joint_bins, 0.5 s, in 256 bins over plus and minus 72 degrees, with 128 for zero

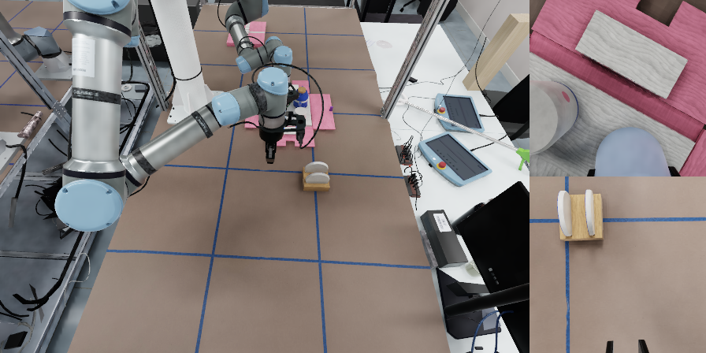R joints 69 -95 130 -104 131 30, 396 -547 280, 0 0 -100, -1 -100 0, 27. L joints -26 -152 -70 -91 -108 -12, 429 -73 60, -1 1 -100, -85 -52 0, 69. Camera 401 -1120 1004, -2 56 -83, 100 4 0

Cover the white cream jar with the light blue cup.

116 134 115 146 139 185 80 126 128 119 137 127 130 244
